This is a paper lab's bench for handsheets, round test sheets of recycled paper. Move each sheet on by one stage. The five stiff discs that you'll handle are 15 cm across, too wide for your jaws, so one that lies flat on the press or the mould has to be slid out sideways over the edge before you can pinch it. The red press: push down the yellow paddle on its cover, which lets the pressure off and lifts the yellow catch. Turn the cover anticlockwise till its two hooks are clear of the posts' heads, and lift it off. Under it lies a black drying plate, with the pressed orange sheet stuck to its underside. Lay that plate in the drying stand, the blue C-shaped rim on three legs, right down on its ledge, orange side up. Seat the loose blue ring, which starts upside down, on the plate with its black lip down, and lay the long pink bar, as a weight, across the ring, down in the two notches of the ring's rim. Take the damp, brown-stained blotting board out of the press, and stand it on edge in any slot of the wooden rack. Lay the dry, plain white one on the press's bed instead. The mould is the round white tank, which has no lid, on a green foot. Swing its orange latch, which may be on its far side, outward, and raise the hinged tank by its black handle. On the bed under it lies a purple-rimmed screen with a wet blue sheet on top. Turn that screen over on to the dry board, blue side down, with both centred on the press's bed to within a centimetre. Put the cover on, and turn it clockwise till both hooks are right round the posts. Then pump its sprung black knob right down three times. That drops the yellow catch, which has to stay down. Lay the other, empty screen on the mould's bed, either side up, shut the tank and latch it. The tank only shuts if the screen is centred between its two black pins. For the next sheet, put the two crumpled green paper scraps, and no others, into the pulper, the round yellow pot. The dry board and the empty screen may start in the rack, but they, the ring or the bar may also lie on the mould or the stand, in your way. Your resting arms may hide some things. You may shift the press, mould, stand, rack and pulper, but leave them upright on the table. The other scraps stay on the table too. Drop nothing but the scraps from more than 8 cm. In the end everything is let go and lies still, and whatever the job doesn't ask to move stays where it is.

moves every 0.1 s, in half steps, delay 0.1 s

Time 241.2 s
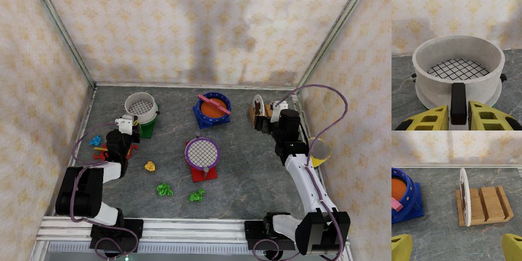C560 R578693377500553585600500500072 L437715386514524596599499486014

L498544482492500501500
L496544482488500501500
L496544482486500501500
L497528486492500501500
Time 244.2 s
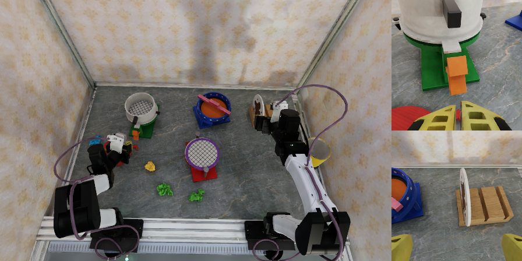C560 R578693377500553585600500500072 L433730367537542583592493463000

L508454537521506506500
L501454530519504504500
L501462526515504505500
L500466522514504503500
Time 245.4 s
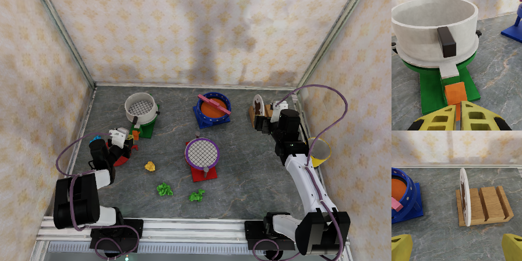C560 R578693377500553585600500500072 L435725372539536585591498459000

L505508506
L507514513
L506520516
L497518514498496502500
L492496517504494504500
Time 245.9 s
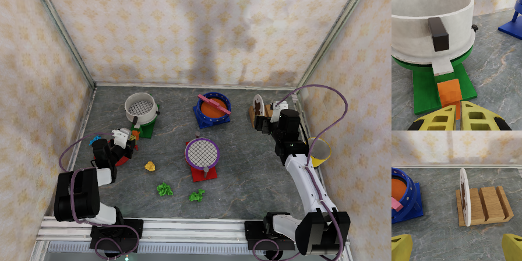C560 R578693377500553585600500500072 L437728373541537583590497457000

L488478521510494503500
L487468528511492505500
L487466533508492503500
L488476535502490504500
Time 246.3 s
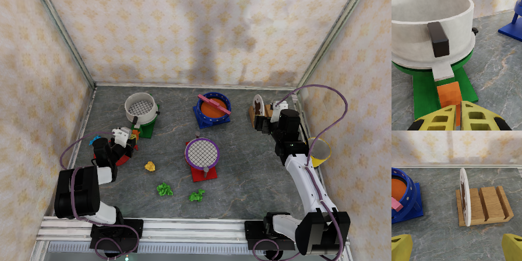C560 R578693377500553585600500500072 L437727375542535584590499456000

L489494531494490503500
L490524519482490500500
L489546513474488499500
L491554513472488497500
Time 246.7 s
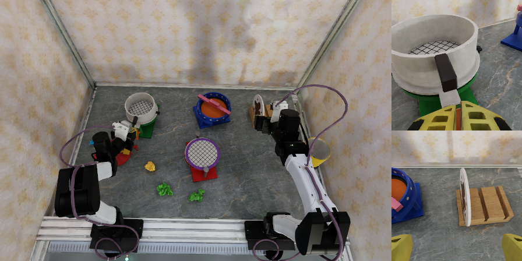C560 R578693377500553585600500500072 L438722380542533585589501455000

L491552515474488499500
L490554505476488497500
L487554495476488497500
L489538493482490498500
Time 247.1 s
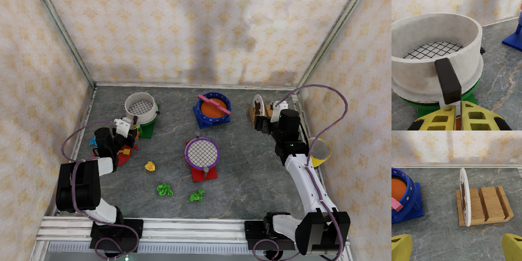C560 R578693377500553585600500500072 L439722384543534584589501455000

L492522497488492497500
L489510493492492497500
L487500491494492499500
L479492476494492499500
L472484463494492499500
L468474443494492499500
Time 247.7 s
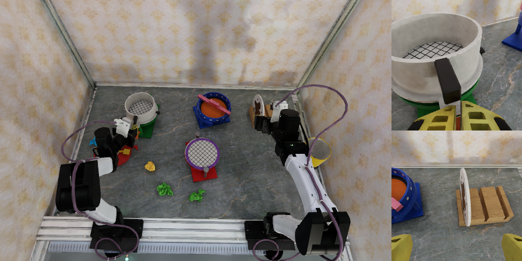C560 R578693377500553585600500500072 L438721383542534584589500455000

L464470427496494498500
L478486440494498499500
L491512457490500497500
L501534472483500496500
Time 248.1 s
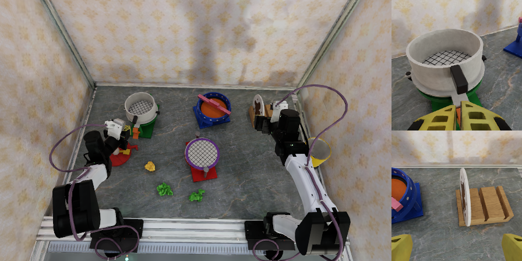C560 R578693377500553585600500500072 L434712377540530587591503458000

L500538476483500496500
L498534478486498497500
L498530480488498497500
L496524484490498499500
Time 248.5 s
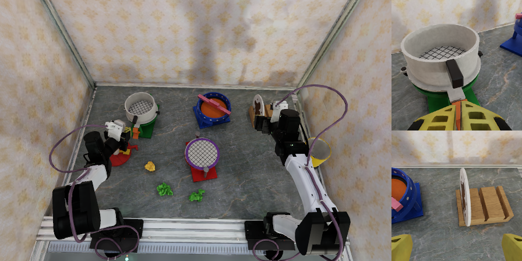C560 R578693377500553585600500500072 L434715375541533585590500457000

L495510490
L496498496
L498494498
L500494500
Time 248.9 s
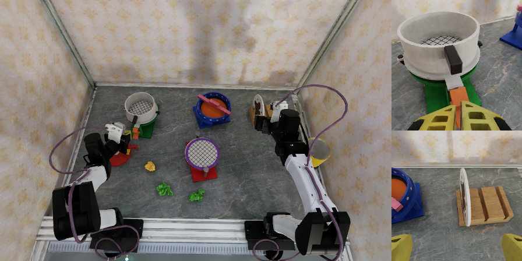C560 R578693377500553585600500500072 L434717373540537584590498457000

hold
hold
hold
L506512501
L510524501
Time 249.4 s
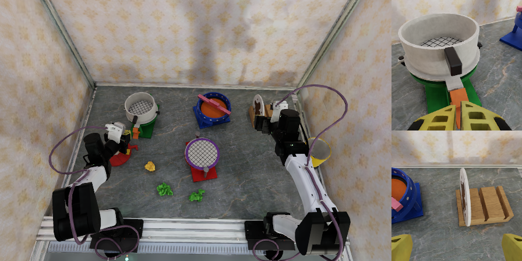C560 R578693377500553585600500500072 L434717373540536584590498457000

L517542504
L515552512
L512542521
L501520530506494501500
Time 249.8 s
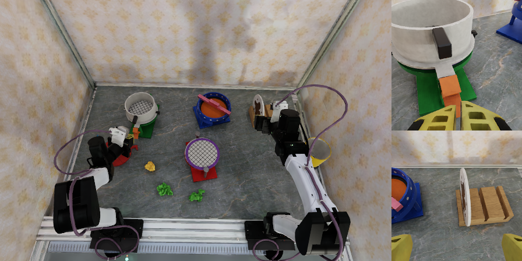C560 R578693377500553585600500500072 L436725372542539582589497455000

L495496531510492501500
L495490525510494501500
L494490521508494499500
L496494519506494499500
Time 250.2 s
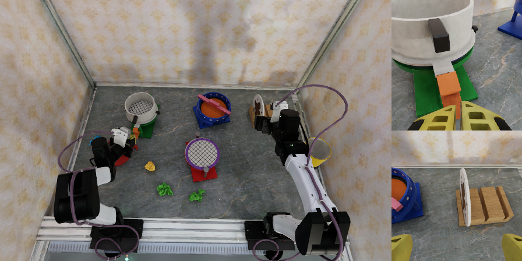C560 R578693377500553585600500500072 L437726373542537583589499455000

L494498521504494500500
L495498525502492500500
L495496525502494500500
L497490526504494500500
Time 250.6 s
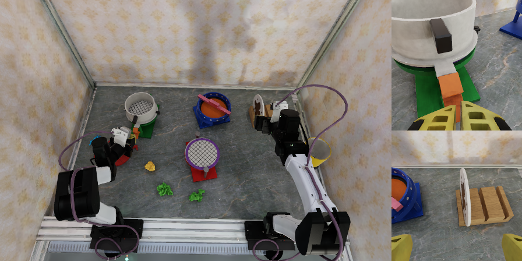C560 R578693377500553585600500500072 L437727374541537583590499456000

L495486531504494500500
L494482535506494499500
L494478537506494499500
L496480535504494500500
